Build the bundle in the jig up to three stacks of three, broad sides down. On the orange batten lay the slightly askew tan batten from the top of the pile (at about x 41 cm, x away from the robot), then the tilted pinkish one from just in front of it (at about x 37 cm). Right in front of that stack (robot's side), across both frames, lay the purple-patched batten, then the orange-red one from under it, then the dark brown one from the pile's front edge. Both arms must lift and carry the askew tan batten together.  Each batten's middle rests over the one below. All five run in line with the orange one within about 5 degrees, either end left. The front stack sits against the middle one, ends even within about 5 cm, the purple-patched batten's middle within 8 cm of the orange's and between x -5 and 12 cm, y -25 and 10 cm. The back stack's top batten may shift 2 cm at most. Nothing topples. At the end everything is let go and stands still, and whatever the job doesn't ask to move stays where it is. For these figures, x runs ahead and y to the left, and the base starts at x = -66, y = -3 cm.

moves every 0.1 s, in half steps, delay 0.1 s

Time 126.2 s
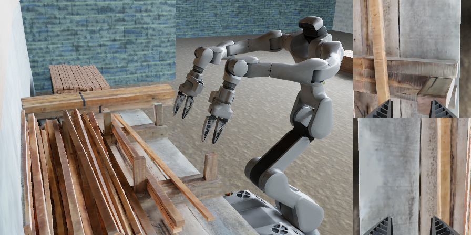C520 R502661710462591485416459465044e574600792 L534661628468594487587534534044e645574636 E500530

B521499500
B521498500
B521498500
B521498500
B522498500
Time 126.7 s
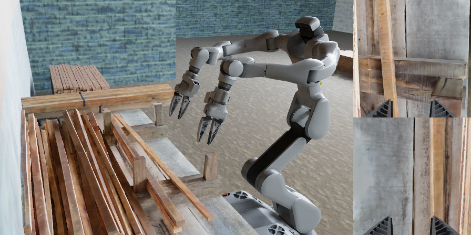C520 R496661708462591485416459465044e569600790 L529661626468594487588534534044e640574634 E500530

B522497500
B522497500
B522497500
B522497500
B521497500
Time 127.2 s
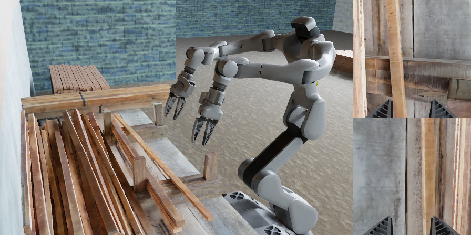C520 R491661706462591485416459465044e563600788 L523661624468594487588534534044e634574631 E500530

B521496500
B521496500
B521496500
B522496500
B522497500
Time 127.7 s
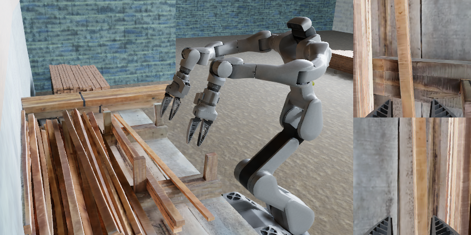C520 R485661704462591485416459465044e557600786 L517661622468594487588534534044e628574630 E500530

B522497500
B522497500
B522496500
B522496500
B521496500
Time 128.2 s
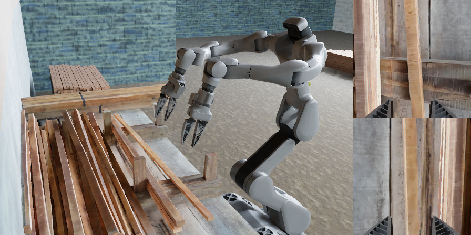C520 R478661702462591485416459465044e551600784 L510661620468594487588534534044e621574627 E500530

B521496500
B521497500
B521497500
B522497500
B522497500
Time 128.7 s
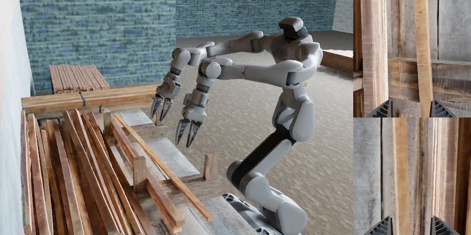C520 R473661700462591485416459465044e545600782 L505661618468594487588534534044e616574626 E500530

B522496500
B522496500
B522496500
B522496500
B521497500
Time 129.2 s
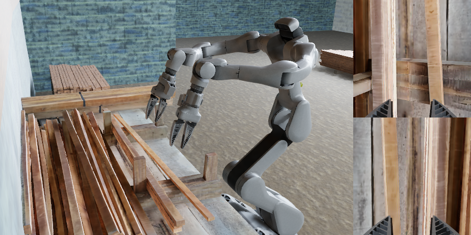C520 R467661699462591485416459465044e539600780 L499661617468594487588534534044e610574624 E500530

B521497500
B521497500
B521497500
B522496500
B522496500
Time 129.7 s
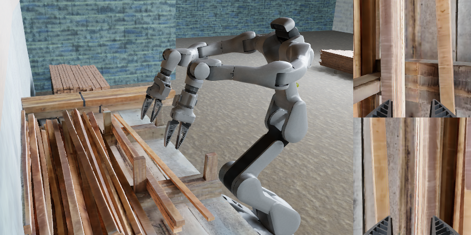C520 R460661696462591485416459465044e533600778 L493661614468594487588534534044e604574622 E500530

B522496500
B522496500
B522497500
B522497500
B521497500
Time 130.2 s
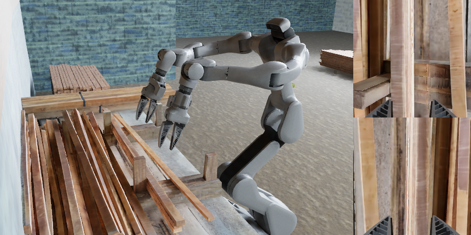C520 R455661695462591485416459465044e527600776 L487661613468594487588534534044e598574620 E500530

B521497500
B521496501
B521496500
B522496500
B522496500
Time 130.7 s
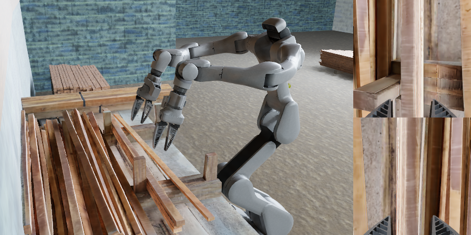C520 R449661693462591485416459465044e522600774 L482661611468594487588534534044e593574618 E500530

B522497500
B522497500
B522497500
B522496500
B521496500
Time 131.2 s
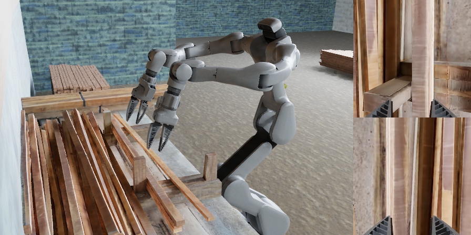C520 R443661691462591485416459465044e516600772 L476661609468594487588534534044e587574616 E500530

B521496500
B521496500
B521497500
B522497500
B522497500
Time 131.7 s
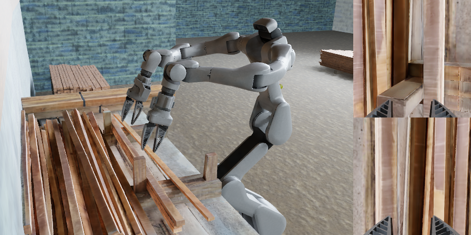C520 R437661689462591485416459465044e510600771 L470661607468594487588534534044e581574614 E500530

B522497500
B522496500
B522496500
B522496500
B521496500
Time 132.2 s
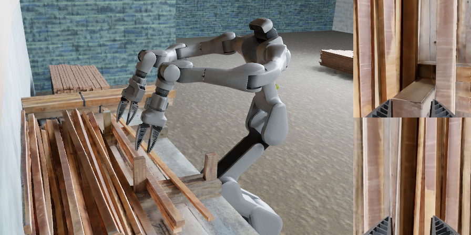C520 R431661687462591485416459465044e504600769 L464661605468594487588534534044e575574612 E500530

B521497500
B521497500
B521497500
B522497500
B522496500
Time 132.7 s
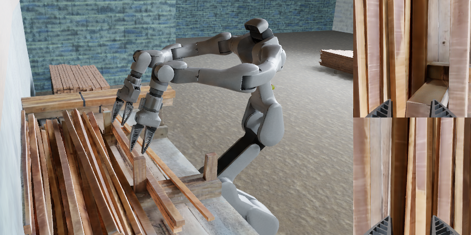C520 R426661685462591485416459465044e498600767 L458661603468594487588534534044e569574610 E500530

B522496500
B522496500
B522496500
B522497500
B522497500
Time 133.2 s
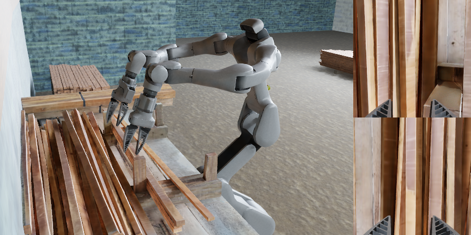C520 R420661683462591485416459465044e492600765 L452661601468594487588534534044e563574608 E500530

B521497500
B521497500
B521496500
B521496500
B522496500
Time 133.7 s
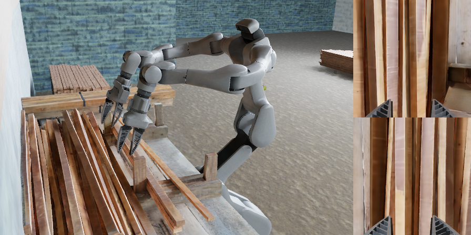C520 R414661681462591485416459465044e486600763 L446661599468594487588534534044e557574606 E500530

B522496500
B522497500
B522497500
B522497500
B522497500
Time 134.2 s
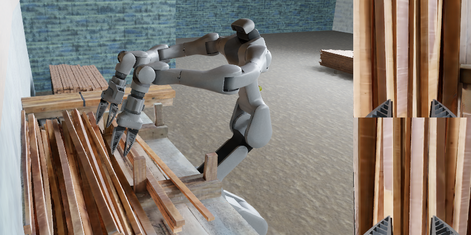C520 R408661679462591485416459465044e480600761 L440661597468594487588534534044e551574604 E500530

B521496500
B521496500
B521496500
B521496500
B522497500
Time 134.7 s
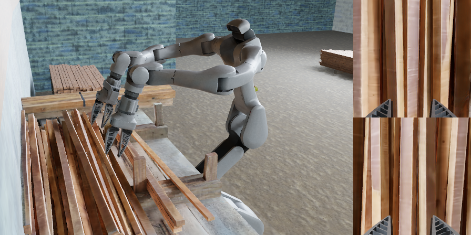C520 R402661677462591485416459465044e474600759 L434661595468594487588534534044e545574603 E500530

B522497500
B522497501
B522497500
B522496500
B522496500
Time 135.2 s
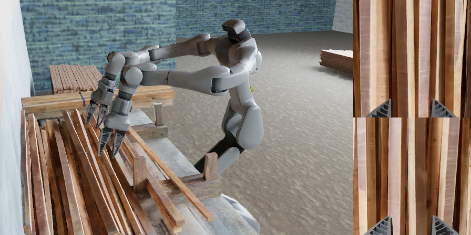C520 R396661675462591485416459465044e468600757 L428661593468594487588534534044e539574601 E500530

B521496500
B521496500
B516497500
B512497500
B507498500
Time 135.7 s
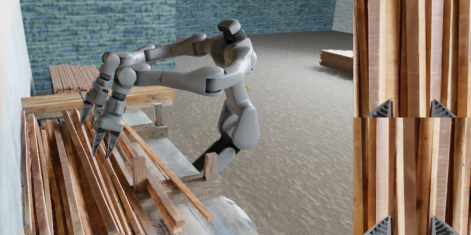C520 R390661674462591485416459465044e463600755 L423661592468594487588534534044e534574599 E500530

hold
hold
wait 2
R499508497 L498510499
R495518496 L496518499
R493538495 L493538497500498500500
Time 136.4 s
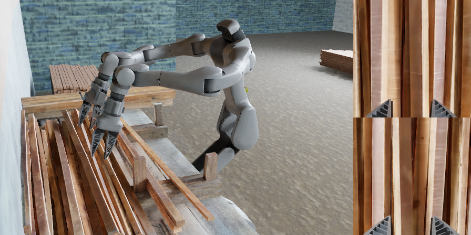C520 R389661673462591485416459465044e462600755 L421662591468594487587534534044e532574599 E500530

R492554493501498498500e502504501 L489552496e482498512
R492560493e500502500 L489558496e480498514
R481546493499498502500 L481540493
R490536492 L488536497
R502534494 L497534503503500499500
